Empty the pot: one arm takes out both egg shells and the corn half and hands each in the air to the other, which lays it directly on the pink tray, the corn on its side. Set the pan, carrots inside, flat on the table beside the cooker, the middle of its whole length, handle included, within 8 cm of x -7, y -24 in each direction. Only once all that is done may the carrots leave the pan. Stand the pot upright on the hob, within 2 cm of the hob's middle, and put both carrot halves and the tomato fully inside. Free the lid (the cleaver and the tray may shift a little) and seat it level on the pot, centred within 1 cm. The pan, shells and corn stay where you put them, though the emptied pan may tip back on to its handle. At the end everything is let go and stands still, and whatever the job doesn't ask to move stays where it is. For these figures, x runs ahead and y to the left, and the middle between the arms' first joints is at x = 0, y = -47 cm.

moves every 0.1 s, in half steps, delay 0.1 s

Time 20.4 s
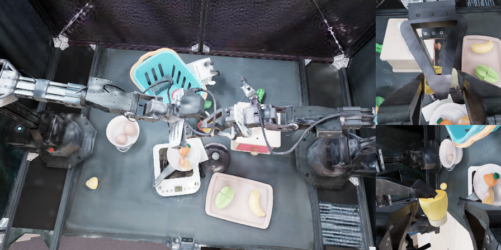C571 R512675303412548505452412505055 L517671303584554494494498400038

R500492504 L509472493501502492490
R500492504 L507472491499502492490
R499492506 L507472491499502492490
R500492504 L507472491499502492490
R499492506 L507472491499502492490
R500492504 L507472491499502492490
R500492504 L507474491499502494490
R500492504 L507472491499502492490
R499492506 L507474491499502494490
R499492506 L507476491501502494490
R499492506 L507476493501502494490
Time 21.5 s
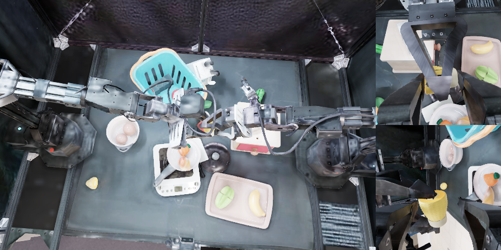C571 R512675303412548505452412505055 L517670302584554494494498400038

R501494506 L505478492501502494490
R499492506 L505478492499502494490
R501484508 L505478490499502494490
R505480511 L507478493
R505480509500500502460 L505478492
R503484508500502502460 L505478492
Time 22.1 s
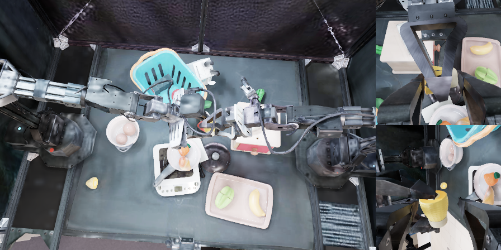C571 R512673303412548505452412504042 L517670302584553494494498400038

R503488510500504502460 L505478492
R503492510500504502473 L505478492
R503492508500502502474 L505478490
R503492510498502502474 L503480490
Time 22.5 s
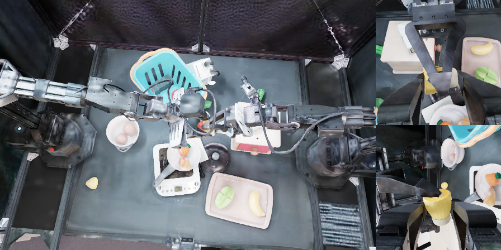C571 R512673303412548505452412504027 L517670303584553494494498400038

R503492510 L505480490
R503492510 L505480490
R503492510 L503480490500502496514
R503492510 L505480490500502496514
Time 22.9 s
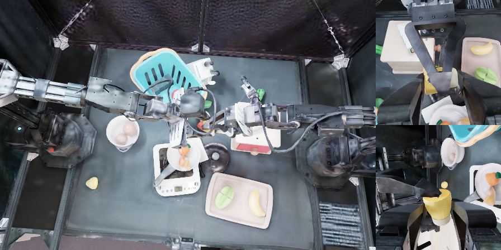C571 R512673303412548504452412504027 L517670303584553494494498400039

R503492510 L505478490500504496512
R503492506 L505478492501502494500
R503492506 L484466497
R503492506 L464454499
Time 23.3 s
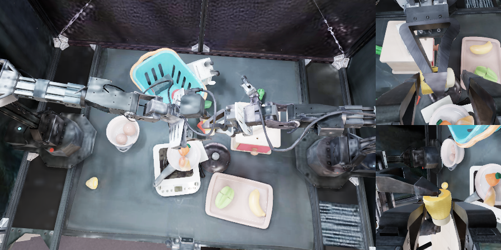C571 R512673303412548505452412504026 L517669302585553494494499400050

R522484502 L439462504496496502500
R540476500502500500490 L423484509493490511500
R542478498 L433496510493490511500
R538500485507488489490 L442520515490486517500
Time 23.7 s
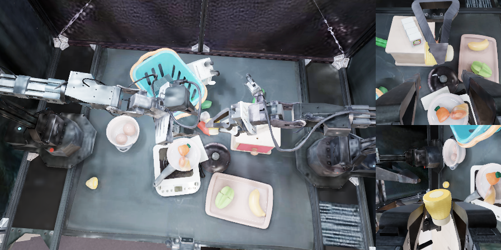C571 R516669303412547505453412503026 L506664304583556496498495400050

R533520473512478481490 L446542519486480523500
R525530464516470475490 L443558525483476529500
R518526461516468477490 L443560529483474531500
R512524459516466477490 L443560533483472531500
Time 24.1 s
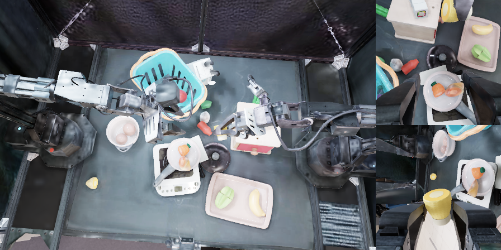C571 R521674298419558496443419486026 L496672307574568500513486402050

R512526455516466475490 L443562531483472531500
R512526453516466475490 L443560531483472531500
R512526453516466475490 L441560531483472531500
R512528455516466477490 L439558528485472531500
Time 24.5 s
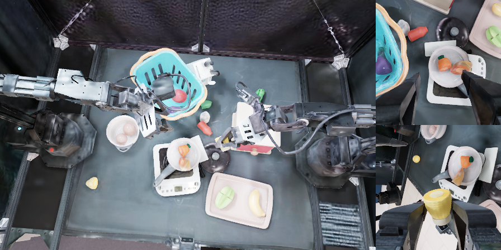C571 R523679290430571487436431465026 L486683312560580503532479408050

R512530455518466478490 L435554526485472531500
R514532455518466476490 L434550522485470531500
R514532453518464476490 L430548522487468529500
R517534451518466476490 L428544519489468529500
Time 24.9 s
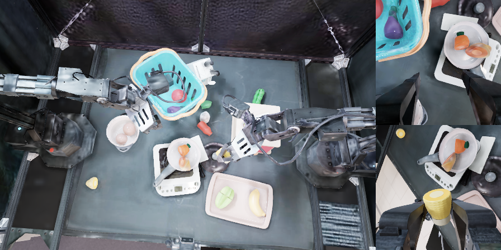C571 R525685283445582482437446445026 L475691316544590504552479418050

R517538451518466476490 L426542517489470529500
R519540450518466478490 L426540517491468529500
R521542450518466478490 L424538515491468531500
R521544448518466478490 L422534513491468531500
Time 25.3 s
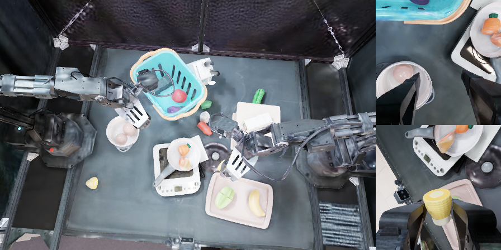C571 R528693274462591482444462427026 L463698319527596505570484431050

R523548444518464476490 L421532511493466531500
R525552446518466478490 L425542509493468530500
R527554444518468478490 L427550509495470528500
R520536462513478485490 L449540507496480520500
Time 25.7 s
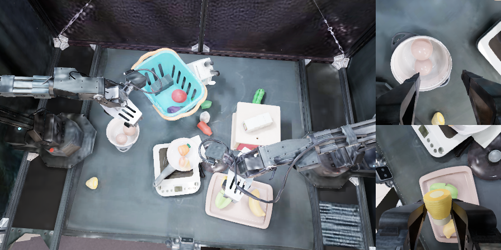C571 R532703265479597487456478413026 L450704320510599504584494446050

R520536462513478485490 L469544505499488514500
R520542458514476483490 L484552503499494508500
R519534464511480487490 L488548503499496506500
R522538458511478487490 L492528503
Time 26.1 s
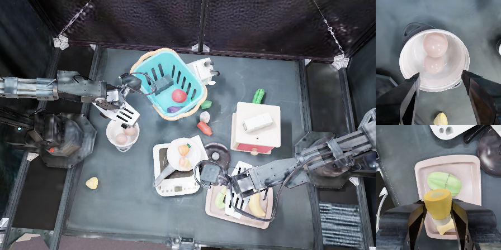C571 R535711258490599492468489406026 L447711321506600504587497450050

R520544458511478485490 L494516503
R517538463511480487490 L494510501
R515540471509486491490 L494508501
R512542483507490493490 L494508501
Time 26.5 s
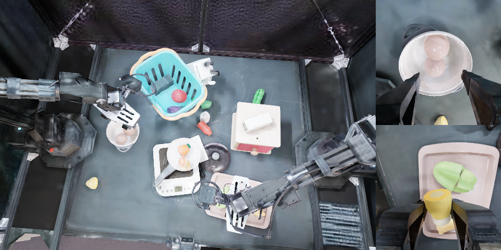C571 R538719252499600498479498402026 L447712321506600504587497451050

R507536487505494494490 L494506501
R505530490 L494506501
R503526494 L494506501
R502524496 L494506501
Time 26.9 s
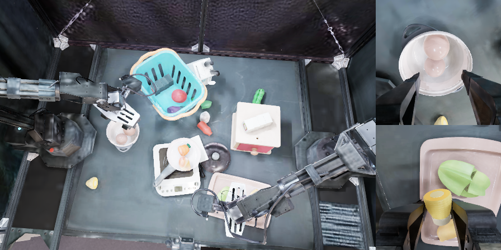C571 R538726250501600500482500402026 L447712321506600504587497451050

R508516501 L494506501
R510514503 L494506501
R512514503 L494506501
R510516503 L494506501
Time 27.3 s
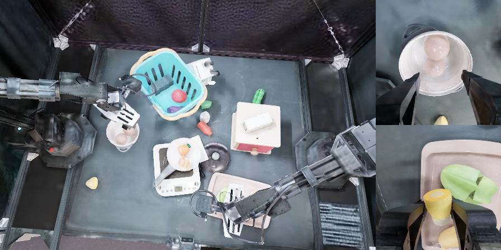C571 R537729250501600500482500402026 L447712321506600504587497451050

R512516503 L494506501
R512516503 L496506502
R510512505 L496506502
R512506503 L496506502
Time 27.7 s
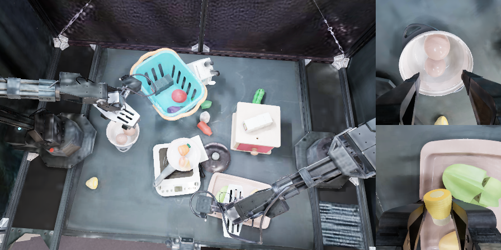C571 R537732249501600500482500402026 L447712321505600504587497451050

R510502503 L496506502
R512500503 L496506502
R512498505 L496504502
R510498505 L496504502
R510498503 L498504502
R510498505 L498504502
R510498503 L496504502
R510498505 L496504502
R510498503 L496504502
R510496505 L498504502
R510498505 L496504502
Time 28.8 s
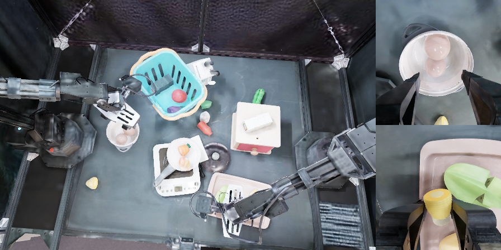C571 R538733249501600500482500402026 L447712321505600504587497451050

R508496503 L498504502
R506496503 L496504502
R506496503 L496504502
R508496503 L496504502
R506496503 L496504502
R506494501 L496504502
R506494503 L496504502
R506494503 L496504502
R506496503 L496504502
R506494503
R506494501
R506494503
R506494503
R506494503500500500514 L500506502502500498500
R506494503500500500512 L500512500505500494500
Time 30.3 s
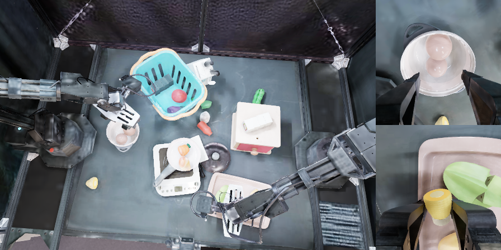C571 R538733250501600500482500402027 L446713321504600504587498451050

R506494503500500500510 L500516500507500493500
R506494503 L502516498509500491500
R506494503 L502510496507502493500
R506494501 L502510496505504494500
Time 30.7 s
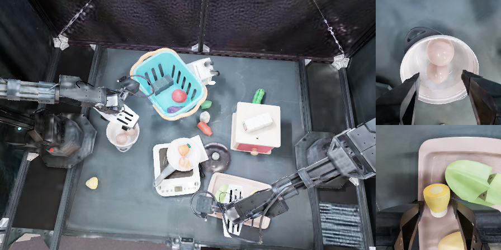C571 R538733250501600500482500402037 L446716321508599508588497453050

R506494503 L502512498505502494500
R504494502 L502514498505502492500
R504494500 L500514498505502492500
R504494500 L502514498507502493500
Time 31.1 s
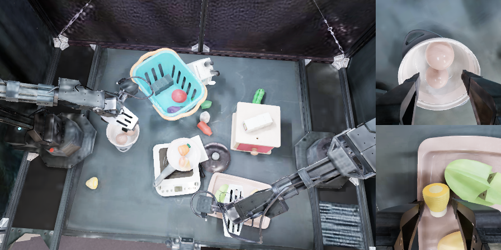C571 R538733250501600500482500402037 L446719322511599511588495453050

R504494500 L502516496507502493500
R502492500 L502516496505504492500
R504494500 L502516496505504494500
R502494500 L502514498505502494500
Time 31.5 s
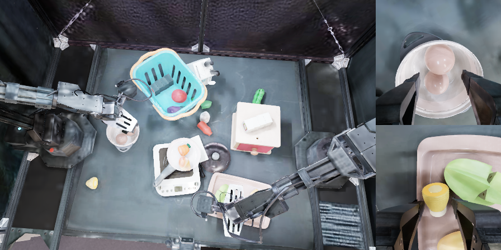C571 R538734250502600500482501402037 L446722322515598514588493453050

R500486500 L502514496504502496500
R500482500 L502516498
R500478500 L502518498502502498500
R498474498 L500518498
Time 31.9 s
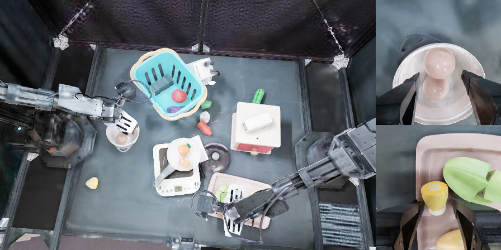C571 R539733250503600501482501402037 L447724322517597516588492453050

R496472498 L500518498502502498500
R496472498 L500518498
R492470495 L500518498502504498500
R490470495 L502516496
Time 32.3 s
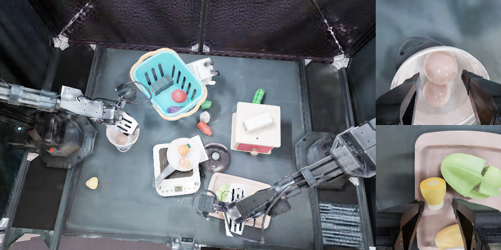C571 R540731251503600501482502402037 L447727322518597517588491453050

R492470495 L502514496
R492468495 L500514498
R493468493 L500514498
R490466495 L500514498
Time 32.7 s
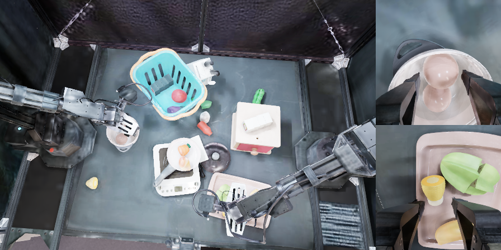C571 R540728251503600501482502402037 L447729322519597517588491453050

R490466495 L500514498
R490466495 L500514498
R492474495 L500510498
R493474493 L500506498
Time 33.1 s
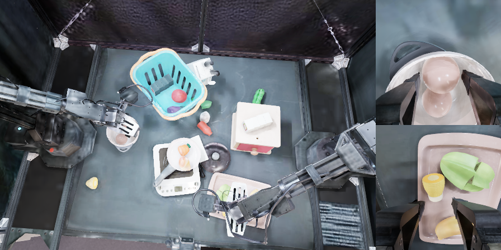C571 R540725251503600501482502402037 L447731322519597517588491453050

R493472493
R492468495
R492466495
R492466495
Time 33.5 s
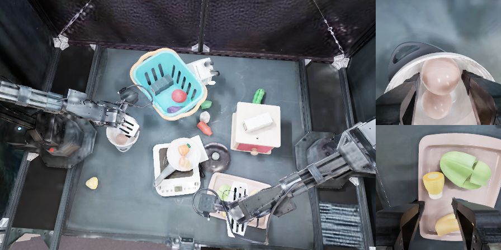C571 R540722251503600501482502402037 L447732322519597517588491452050

R492468495
R492470495
R492476495 L498500498500500500460
R494482495 L500500498500500500460
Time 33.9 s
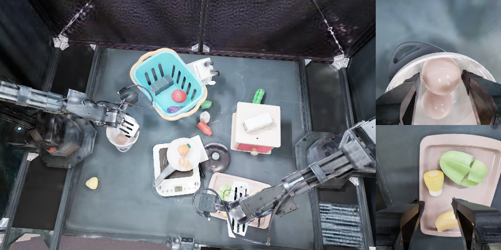C571 R540720251503600501482502402037 L447732322519597517588491452046

R492484495 L498500498500500500460
R492484495 L500500500500500500460
R492484495 L500500498500500500460
R492484495
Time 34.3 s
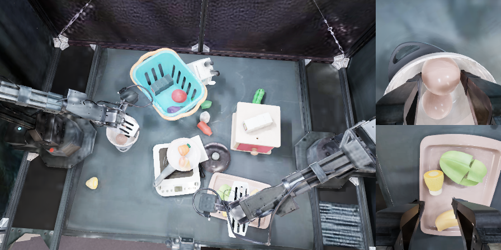C571 R540720251503600501482502402037 L447732322519597517588491452046

R493486493
R492486495
R494488495
R496490498
R494490497
R496490496
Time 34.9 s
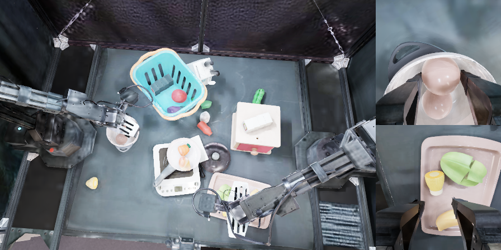C571 R539719250502600501482501402037 L447732322519597517588492452046

R496490498
R496492496
R496490496
R496492498
R496492496
R496492496
R496492496
R496492498
R496492496
R496492498
R496492496
R496492496
R496492498
R496492498
R496492498
R496492496
R496492496
R496492496
R496492496
R496492496 L498500500507500495490
R496492496 L498500500513500489490
R496492496 L498500498517502486490
R496492498 L498500498519504486490
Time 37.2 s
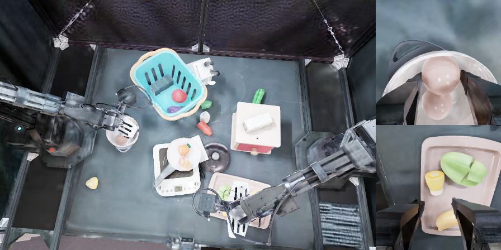C571 R539719250502600501482501402037 L447732322523595523588490453046

R496492496 L496500498519504486490
R496492496 L496498498519504486490
R496492496 L496498498519504486490
R496492498 L496498498521504486490
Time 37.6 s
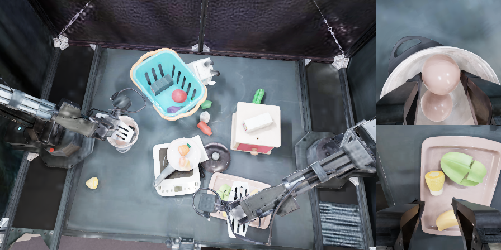C571 R539719250502600501482501402037 L447731321531589533587487453046

R496492496 L494498497521504486490
R496492496 L494498497521506486490
R496492498 L494502501515504493490
R496492496 L494504501508504499490
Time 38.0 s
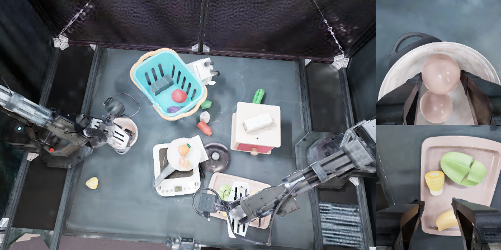C571 R539719250502600501482501402037 L447730320540582542585484450046

R496492498 L494490503
R496492498 L494474503
R496492496 L495462506
R496492498 L502454504
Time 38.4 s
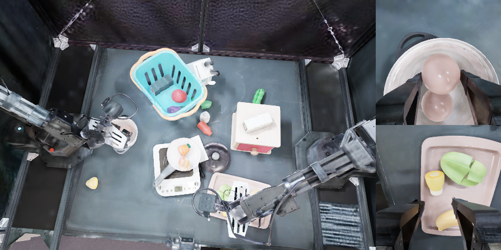C571 R539719250502600501482501402037 L445728321538582542585487449046

R496492498 L508466501
R496492496 L512478499
R496492496 L512488499
R496492498 L510490501
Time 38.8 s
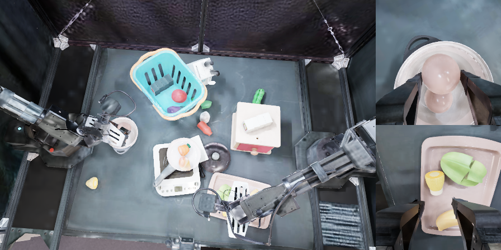C571 R539719250502600501482501402037 L445725321538582542585487449046

R496492498 L512490499
R496492496 L512490499
R496492498 L512490501
R496492498 L512490501
R496492496 L512490499
R496492498 L512490499
R496492498 L512490499
R496492498 L512488499
R496492496 L512490501
R496492498 L508492501
R498494498 L508492501
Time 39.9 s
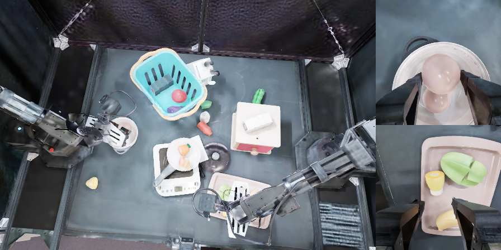C571 R539718250502600501482501402037 L445724321538582542585487449046

R498494498 L508492501
R498494498 L508492501
R498494498 L506494501
R498494498 L506494501
R498494498 L506494501
R498494498 L506494501
R498496498 L506494501
L506494501
L506494501
L506494501
R500476500 L506470501
R500454504500500502500 L506448499
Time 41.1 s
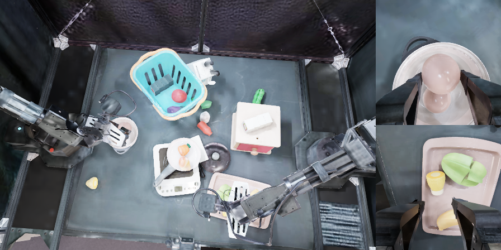C571 R539717250501600500482501402037 L445723321538582543585487449046

R494426524501500516500 L517418494497498494490
R490414545504498526500 L529400489491496489490
R487420557505498533500 L550412483486494483490
R490442563505500529500 L564434480482490478490
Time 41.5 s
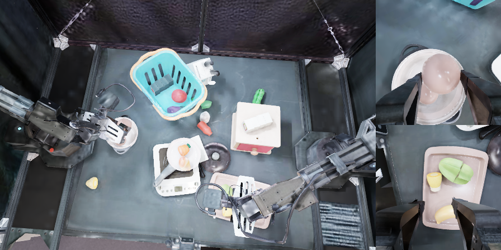C571 R537702254487599500484498401037 L449709319542582540585480450046

R490456559506500527500 L568450480482490478490
R490458559506500527500 L572458479482492478490
R488456561506500527500 L576460477482490476490
R489460557506500525500 L572464479482492476490
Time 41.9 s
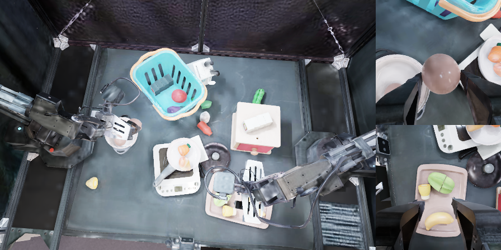C571 R535691263469595502485497401037 L461701314551580533583464458046

R488464559506500525500 L574462479482492476490
R490468559508500527500 L578458481482490474490
R489470557508500525500 L574460481482492476490
R489472555506498525506 L574458483482492476490
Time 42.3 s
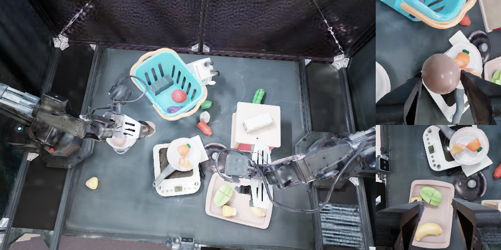C571 R534682271453588504486497401037 L473696310560576527579449467046

R488476559506498525506 L578454483482492474490
R487480557506500525500 L574456485482492476490
R487484557506500525507 L576450487482494474490
R487486555508500525507 L577446491480494474490
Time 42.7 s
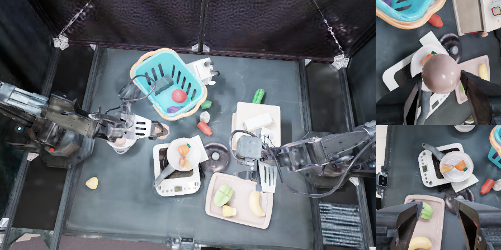C571 R532675280438579504489496401045 L484690306568570521573436477046

R487488555506500525500 L575446493482494474490
R487490555506500525507 L575446493482494474490
R485490555506500525507 L575442493480494474490
R485494553504500522500 L573440495482496474490
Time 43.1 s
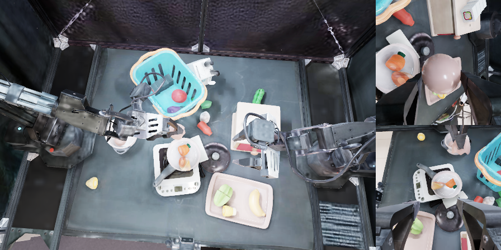C571 R530669289425566506490498401054 L497683304576563516565425488046

R487496549504500520508 L568440500482496474490
R488498545502502518507 L562444500484496476490
R488502539503502516500 L552448501486498479490
R489508533501500512500 L544454502490498483490
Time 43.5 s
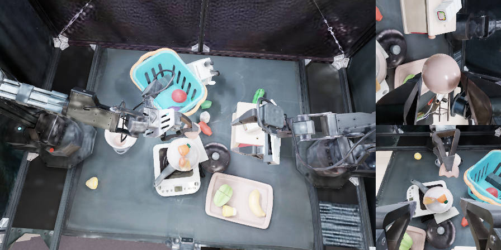C571 R529664296416554507491499400061 L507677302582556511556417497046

R490512525501500506500 L534460505491498485490
R490514523500502504500 L528464505491498487490
R492518519498502502500 L524464504493498487490
R492518517500502502500 L522466506495498487490
